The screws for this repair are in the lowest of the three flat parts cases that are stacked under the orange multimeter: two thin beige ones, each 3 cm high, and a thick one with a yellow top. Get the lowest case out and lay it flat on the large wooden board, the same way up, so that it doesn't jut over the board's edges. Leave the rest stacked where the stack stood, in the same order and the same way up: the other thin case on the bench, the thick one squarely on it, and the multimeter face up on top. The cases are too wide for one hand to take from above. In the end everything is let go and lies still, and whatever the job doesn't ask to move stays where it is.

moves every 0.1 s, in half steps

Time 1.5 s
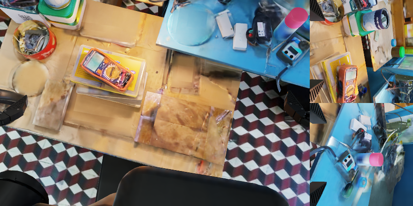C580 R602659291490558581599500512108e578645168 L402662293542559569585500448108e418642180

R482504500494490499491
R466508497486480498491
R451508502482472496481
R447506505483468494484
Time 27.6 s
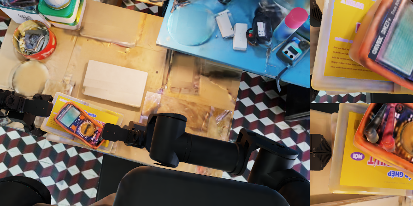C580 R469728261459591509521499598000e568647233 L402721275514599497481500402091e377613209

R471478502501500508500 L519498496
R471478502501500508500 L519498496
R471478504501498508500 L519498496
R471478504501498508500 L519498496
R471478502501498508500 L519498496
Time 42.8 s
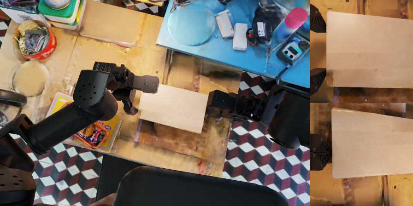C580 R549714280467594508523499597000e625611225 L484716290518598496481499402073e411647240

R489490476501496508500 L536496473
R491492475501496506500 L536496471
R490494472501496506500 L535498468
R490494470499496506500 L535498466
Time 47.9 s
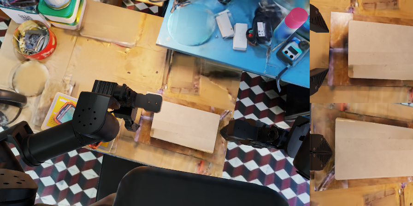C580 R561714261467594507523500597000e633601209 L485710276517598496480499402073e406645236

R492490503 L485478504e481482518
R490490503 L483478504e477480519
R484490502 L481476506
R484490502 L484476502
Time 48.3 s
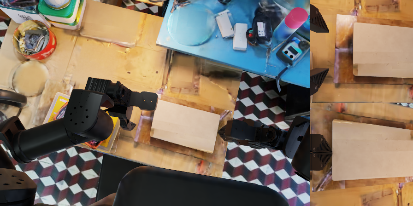C580 R559713260467594507523500597000e633601209 L482706277517598496480499402073e402641238

R484490502 L481474504
R483490504 L482476502
R487492504 L486480502e482480516
R483492504502500502500 L484482500500498502500e480478517
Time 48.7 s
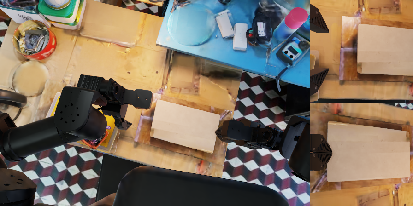C580 R556711260467594508523500597000e632602210 L478702277517598496480499402073e398638240

R481492504 L481478504
R478494501 L480478499
R475494503 L480478501
R475494503 L478480499
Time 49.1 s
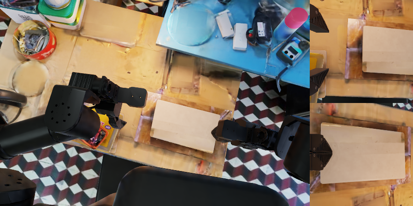C580 R552711260466594508523500597000e631604212 L474697278516599496481499402073e395634241

R477494503 L480480499e475472507
R482494502 L482482500e477472509
R479494503 L481482504
R477494503502500502500 L480482501
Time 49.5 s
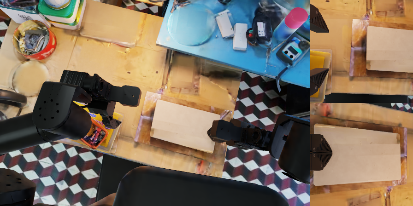C580 R548710260466594508523500597000e630607214 L470694277516599496481499402073e391629241

R473494502e492518501 L476482499
R474496501 L476482499
R474496499 L478484499
R476496501 L478486499
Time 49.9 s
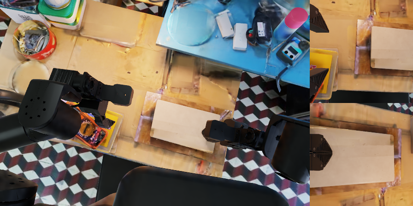C580 R543710260465593508523500597000e628610215 L466690277517599496481499402073e386625240

R473498502 L476486499
R471498502502498502500 L474486499
R474496501 L474486499
R474498499 L474488497502500500505
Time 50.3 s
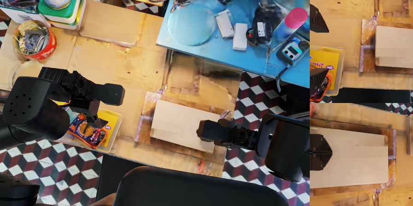C580 R538710260465593509522499598000e626614218 L461688277517599496481500402073e382620237

R470498498 L472488496502500502505
R469496502 L472490496
R473496502 L474490499
R474498501500500502500 L472490496
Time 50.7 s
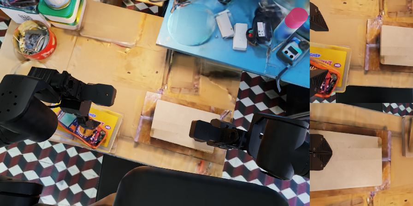C580 R533709260464593508522500598000e623618220 L455686277516599497481500402077e378614234

R472498500 L472492496
R471500502 L470492496
R473498502 L472492496
R476498501500500502500 L472494496
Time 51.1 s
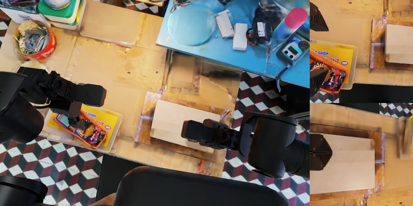C580 R527709260464593508522500598000e619622223 L450684276516599497481500402077e375607231

R475500503e484522500 L470496496
R473500502e480524501 L468496496
R472500498 L470498496
R474500501 L470500496
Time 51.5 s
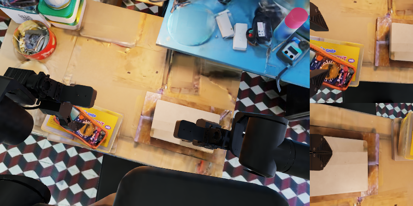C580 R522709260463593508521500598000e615626224 L444683275516599497480500402077e374607223

R476500501502500502500 L470500496
R473498502 L468500496
R476500501 L470500498
R474500501 L470502498500498502505
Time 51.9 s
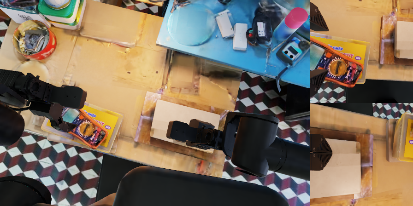C580 R517709260462592508521500598000e612629225 L439683275516599497481500402078e374608215

R476500501 L470502498500498502505
R474500501 L470502496
R476500501 L470502498
R476498501 L470504498
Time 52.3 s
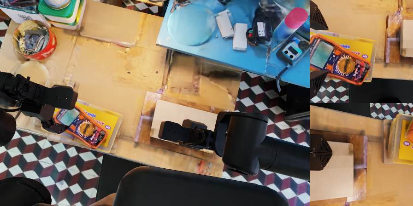C580 R512709260462592508521500598000e607633227 L433683274515599497481500402082e375609209

R475498503 L470506498
R474500501500500502500e484506514 L468506498
R476500501e486502514 L470504498
R479500503 L470506498
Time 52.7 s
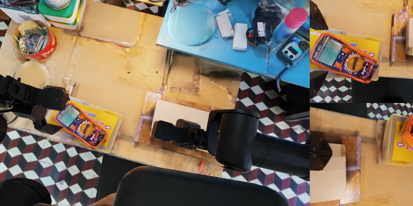C580 R506709260462592508521500598000e603635230 L427684274515599497481500402082e376609204

R476500501 L470508498e498488486
R474500501 L468508498e498486488
R476500499 L470506498
R476498501500500502500e486502512 L472508500
